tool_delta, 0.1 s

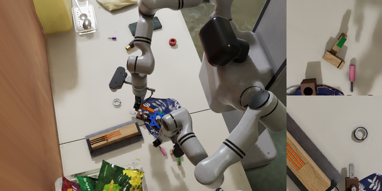R -13 1257 592, 1 100 0, 35 0 94, 12. L 76 1295 442, -8 99 11, -82 0 -57, 30. Camera 1385, 0 89 45, 100 0 0

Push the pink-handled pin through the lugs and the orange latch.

R500500500500500500488 L518499525500500500501
